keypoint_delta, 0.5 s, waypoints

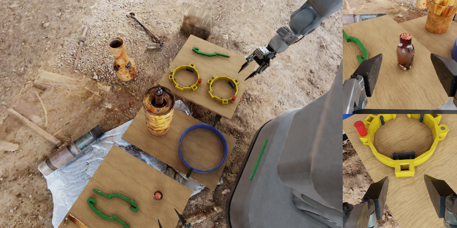R 335 768 502, -58 74 -33, -50 0 87, 47. L -12 721 -79, -49 36 80, 85 0 52, 62. Camera 917, 0 93 37, 100 0 0

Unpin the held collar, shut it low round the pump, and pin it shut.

R477529485503500496498500504 L500500500504500503496500498
